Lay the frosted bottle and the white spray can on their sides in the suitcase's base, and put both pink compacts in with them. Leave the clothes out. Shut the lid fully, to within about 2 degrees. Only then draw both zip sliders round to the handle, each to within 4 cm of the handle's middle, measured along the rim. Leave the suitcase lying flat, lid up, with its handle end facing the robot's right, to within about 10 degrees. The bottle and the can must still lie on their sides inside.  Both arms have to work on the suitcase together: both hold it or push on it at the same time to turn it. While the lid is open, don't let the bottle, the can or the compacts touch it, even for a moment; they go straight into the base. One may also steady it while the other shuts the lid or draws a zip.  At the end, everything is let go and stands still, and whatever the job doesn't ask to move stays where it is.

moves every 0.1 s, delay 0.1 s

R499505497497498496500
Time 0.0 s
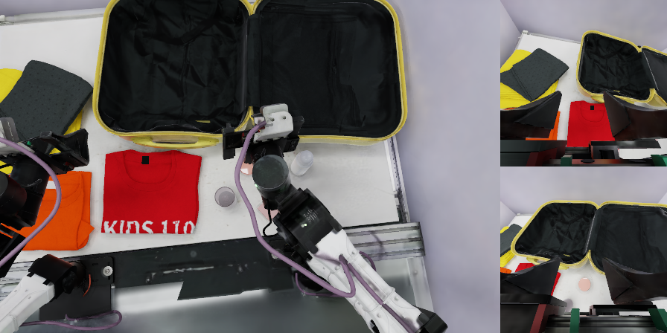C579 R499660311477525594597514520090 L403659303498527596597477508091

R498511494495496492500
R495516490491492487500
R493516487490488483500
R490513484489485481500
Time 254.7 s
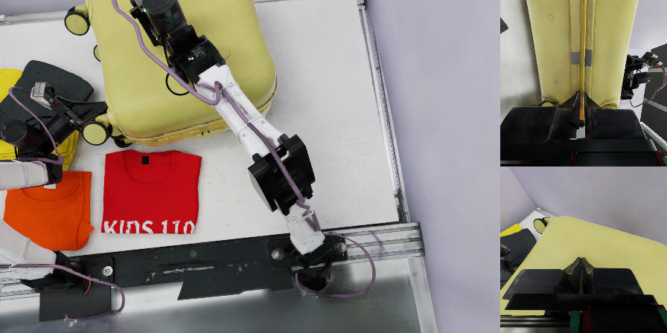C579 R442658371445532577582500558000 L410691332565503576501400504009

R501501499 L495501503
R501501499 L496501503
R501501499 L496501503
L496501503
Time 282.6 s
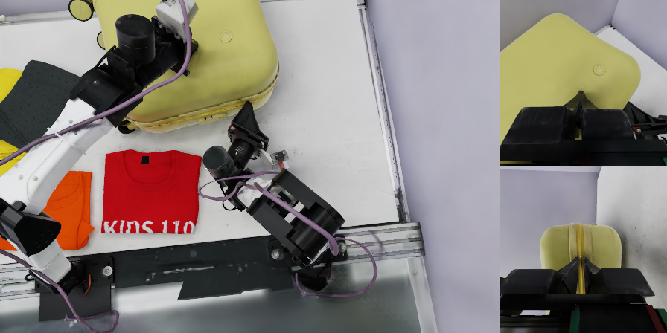C579 R501691330548507587496600494009 L470659353550540577584500445000

R515501497500505499500 L499531495493501505500
R515501497500505499500 L501524496495501503500
R515501497500505498500 L502520497496501502500
R514501497500504499500 L503516498497501501500
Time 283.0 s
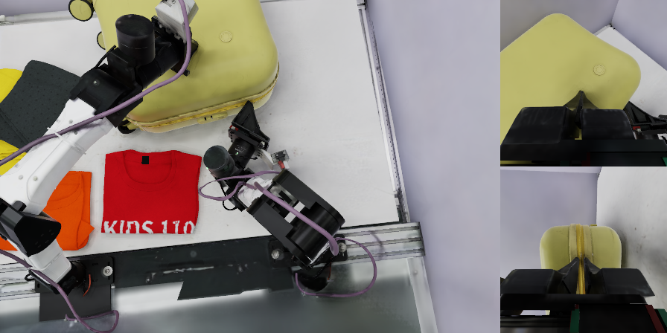C579 R502691330549507587496600494009 L470659353550540577584500445000

R511501497500504499500 L503513498498501501500
R506501497500502498500 L503510499499501500500
R502501498 L503507499
R498501499 L503504500501501499500
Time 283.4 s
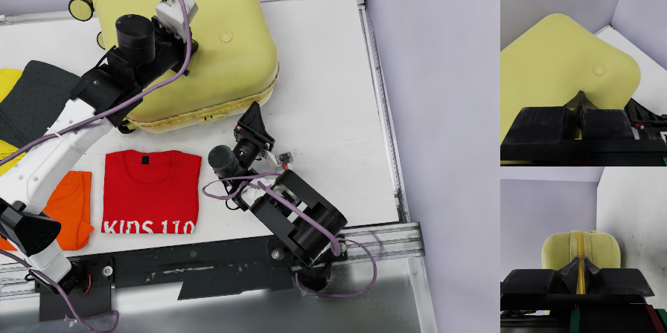C579 R506691329553506585496600495009 L470659353550540577584500445000

R494501501 L504502500
R493501502 L504499501502501498500
R493501502 L504498500
R494501502 L504498500
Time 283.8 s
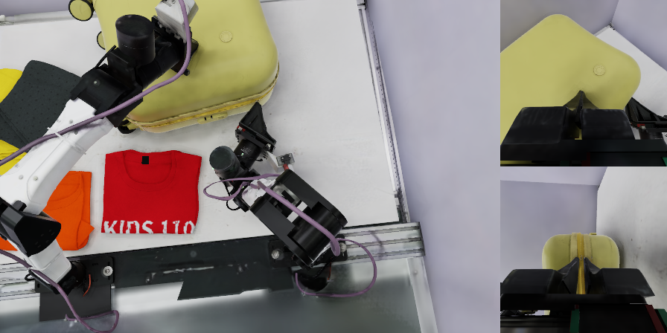C579 R507691329554506584497600495009 L471659353550539577584500445000

R494501501 L504499500
R494501501 L504499500
R494501501 L504498501
R494500501 L503499500
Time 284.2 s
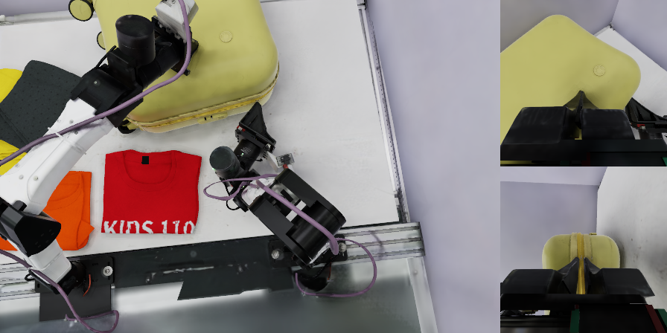C579 R507691329554506584497600495009 L471659354551539577584500445000

R495501502 L502499500
R496501502 L502499500
R496500502
R497500501
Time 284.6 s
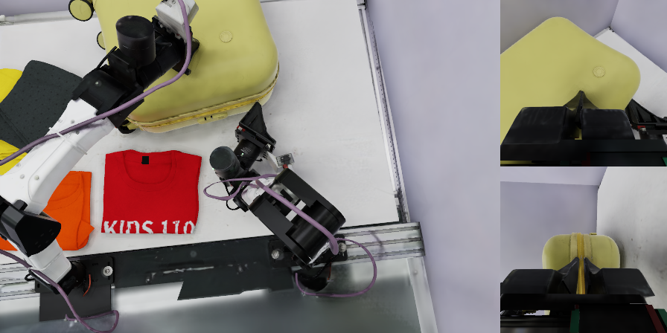C579 R506691329554505584497600495009 L471659354551537577583500445000

R497500501
R497500502
R497500502
R497500501
R497500501
R498500501
R498500501
hold
R505501497499503499500
R507501496500504499500
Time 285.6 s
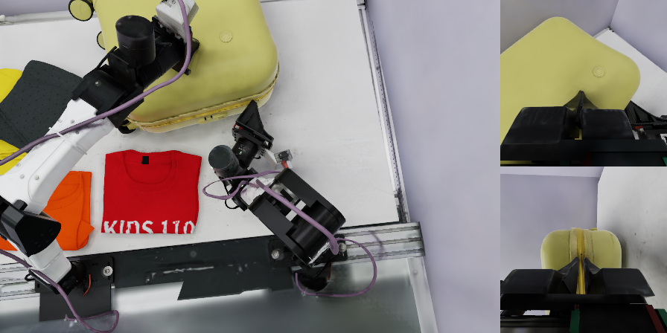C579 R504691330550507586496600495009 L471659354551537577583500445000

R507500497500504500500
R506497497502504501500
R505497497501503501500
R505496498502503500500
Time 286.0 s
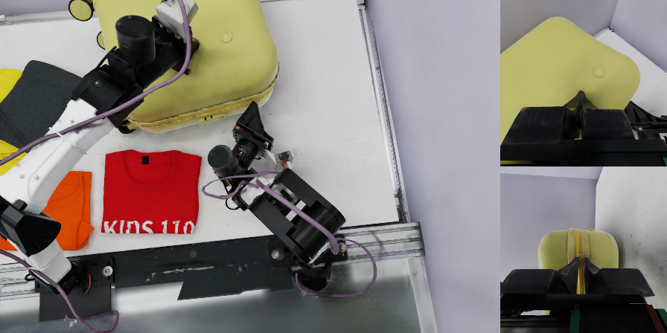C579 R504692330551507586497600493009 L471659354551537577583500445000

R504496498
R504496499
R503498499
hold
